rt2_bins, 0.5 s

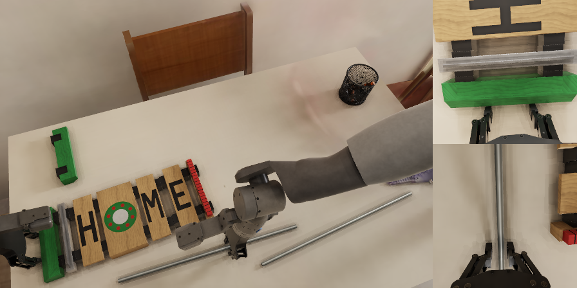R 308 -80 16, 1 17 -98, 100 -4 0, 22. L 456 353 18, 4 -25 -97, -100 -3 -3, 55. Camera 121 20 811, 50 -18 -85, -33 -94 0

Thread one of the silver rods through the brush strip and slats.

0 127 128 126 128 129 128 190 128 128 128 128 128 128 59
